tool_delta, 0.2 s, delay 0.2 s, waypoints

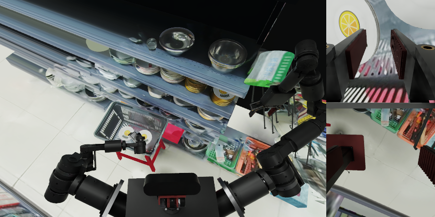R 468 814 426, -1 100 -2, 100 1 3, 86. L -284 1372 518, -32 89 33, 63 46 -62, 30. Camera 962, -2 86 50, 100 3 0

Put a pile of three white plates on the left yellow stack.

R500500500 L499499533500500500499
